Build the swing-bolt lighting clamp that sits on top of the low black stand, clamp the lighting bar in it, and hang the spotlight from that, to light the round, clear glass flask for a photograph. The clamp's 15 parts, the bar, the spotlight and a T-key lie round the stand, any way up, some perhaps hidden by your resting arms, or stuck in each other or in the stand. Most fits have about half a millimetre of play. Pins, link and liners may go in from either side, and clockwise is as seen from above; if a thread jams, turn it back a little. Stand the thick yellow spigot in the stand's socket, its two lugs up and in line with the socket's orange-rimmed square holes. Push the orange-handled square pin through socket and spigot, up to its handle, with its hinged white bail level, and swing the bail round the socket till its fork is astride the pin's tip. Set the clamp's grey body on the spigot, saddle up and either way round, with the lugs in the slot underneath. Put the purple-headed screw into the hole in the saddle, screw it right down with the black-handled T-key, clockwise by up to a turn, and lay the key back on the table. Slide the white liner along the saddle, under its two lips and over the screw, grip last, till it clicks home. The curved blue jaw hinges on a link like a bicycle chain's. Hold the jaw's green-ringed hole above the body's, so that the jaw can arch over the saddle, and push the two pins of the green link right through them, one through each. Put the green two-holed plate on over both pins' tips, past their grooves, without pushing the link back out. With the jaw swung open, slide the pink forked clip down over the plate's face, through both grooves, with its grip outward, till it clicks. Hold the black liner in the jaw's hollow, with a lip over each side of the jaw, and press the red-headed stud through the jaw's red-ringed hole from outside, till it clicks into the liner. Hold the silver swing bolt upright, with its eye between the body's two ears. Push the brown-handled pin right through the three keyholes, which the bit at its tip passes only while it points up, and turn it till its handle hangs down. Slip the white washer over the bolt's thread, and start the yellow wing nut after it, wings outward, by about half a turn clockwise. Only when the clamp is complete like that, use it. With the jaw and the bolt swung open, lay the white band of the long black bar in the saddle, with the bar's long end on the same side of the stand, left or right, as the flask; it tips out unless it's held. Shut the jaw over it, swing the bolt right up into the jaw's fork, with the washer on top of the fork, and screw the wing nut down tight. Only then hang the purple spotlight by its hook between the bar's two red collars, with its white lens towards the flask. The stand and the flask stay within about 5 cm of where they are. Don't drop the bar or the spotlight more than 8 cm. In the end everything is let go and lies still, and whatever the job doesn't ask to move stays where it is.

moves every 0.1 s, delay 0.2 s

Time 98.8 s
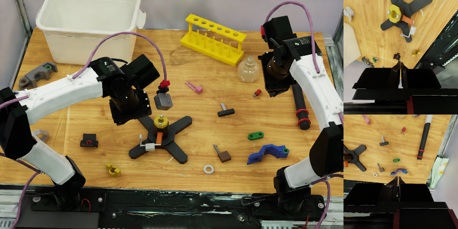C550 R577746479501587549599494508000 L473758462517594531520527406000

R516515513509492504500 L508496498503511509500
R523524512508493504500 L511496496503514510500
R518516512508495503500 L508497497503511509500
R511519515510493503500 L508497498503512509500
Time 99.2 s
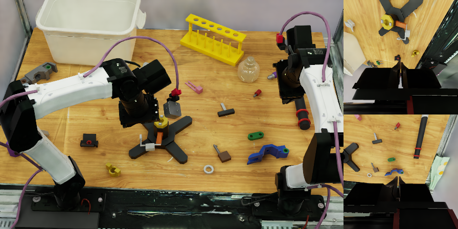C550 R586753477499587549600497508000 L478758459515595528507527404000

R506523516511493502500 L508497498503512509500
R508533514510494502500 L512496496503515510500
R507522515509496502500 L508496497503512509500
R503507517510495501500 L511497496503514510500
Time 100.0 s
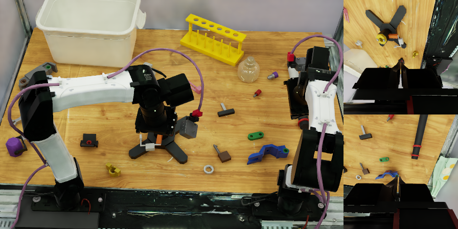C550 R592766478494586551599499512000 L489759454510597524476525406000

R498497510506498501500 L519510493503523514500
R499497507504499500500 L510523497503516511500
R500498504 L503532501503510507500
R500499501 L498540505503505504500
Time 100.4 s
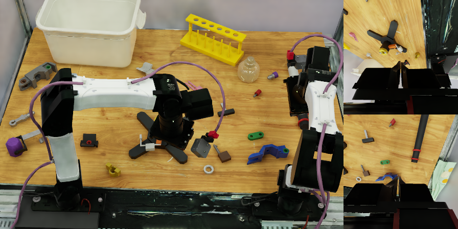C550 R591766480493583555599500514000 L497763450503598521453520414000

L495534506503502503500
L498535507504502502500
L501538507504501500500
L499537507504501501500
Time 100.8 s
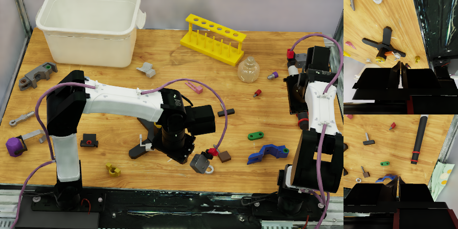C550 R591765481493582556599499514000 L497774450502598521450519416000

L497539508503501502500
L498534509504500501500
L496532510504500501500
L495523510504500501500
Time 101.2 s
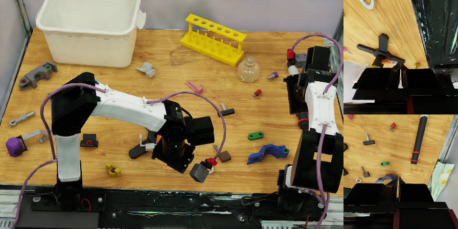C550 R591765481493582556599499514000 L497785450502598521449519416000

L490512513503500501500
L486504515503500501500
L482500516503500502500
L482497513503500502500
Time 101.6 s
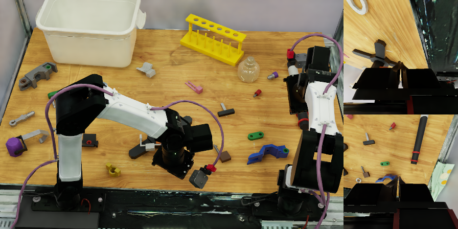C550 R591765481493582556599499514000 L497792451503598521450519416000

L485494512503501501500
L485493511503501501500
L484494511503501502500
L483495511503500502500
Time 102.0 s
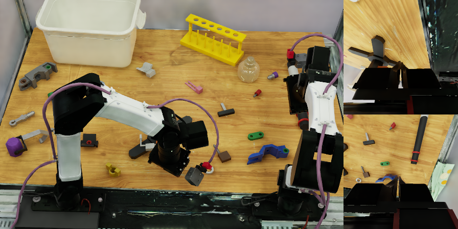C550 R591765481493582556599499514000 L494792453502598521450520416000

L484495510503500502500
L486496509503500502500
L488496507503501502500
L490496506503501502500
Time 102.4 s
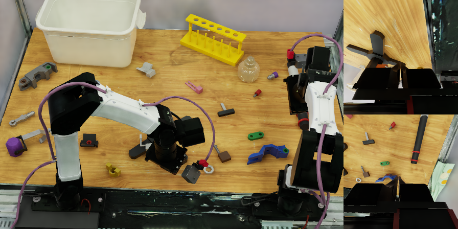C550 R592765481493583556599499514000 L492791454502598521450520416000

L490496506502500502500
L490496506502500502500
L490496506502500502500
L491496505502500502500
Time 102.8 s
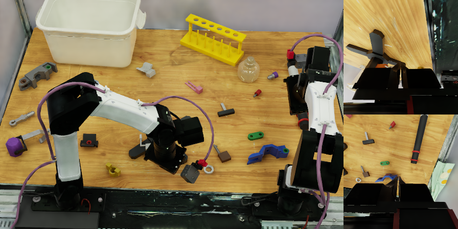C550 R592765481493583556599499514000 L492791455503598521450520416000

L493498503502500502500
L494499501
L495501500
L497500500
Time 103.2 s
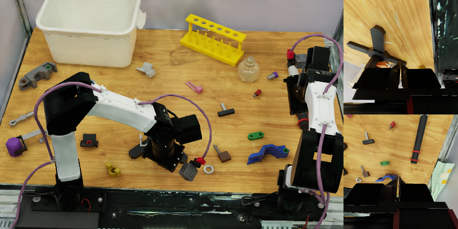C550 R592765481493583556599499514000 L490790456502597523449521416000

hold
hold
hold
hold
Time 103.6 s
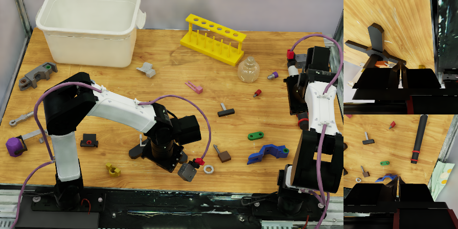C550 R592765481493583556599499514000 L490790456501597524449521416000

hold
L498499506
L494498513
L490499518500504500500
L486500518500508500500
L486501517500513500500
L489501517500516499500
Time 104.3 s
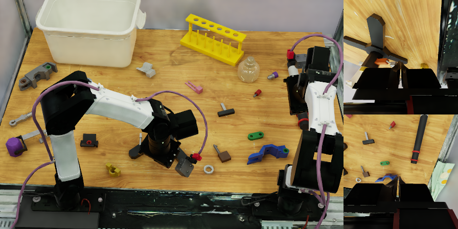C550 R592765481493583556599499514000 L485790460500597523449520416000

L494501519500518498500
L498501521500519497500
L502501523501520496500
L505501525501520496500
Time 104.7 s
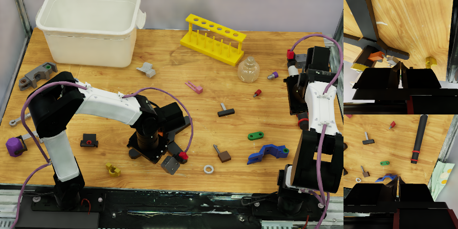C550 R592765481493583556599499514000 L478790465500597523439518423000

L507501524500521496500
L509501524500522496500
L512501517500517496500
L512501514500516496500
